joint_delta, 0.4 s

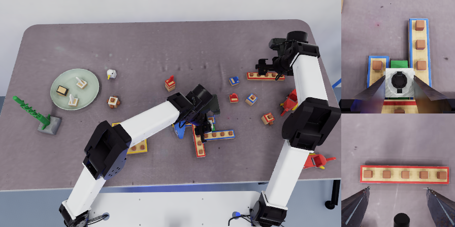R joints -13 133 122 -56 -4 -10, 536 -404 83, 38 0 -93, -2 -100 0, 69. L joints -50 130 106 -39 16 31, 317 -141 54, 5 -51 -86, -99 -11 1, 31. Camera 2 5 866, 41 -1 -91, 0 -100 1

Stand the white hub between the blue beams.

R500500500500500500501 L508479466512504513469
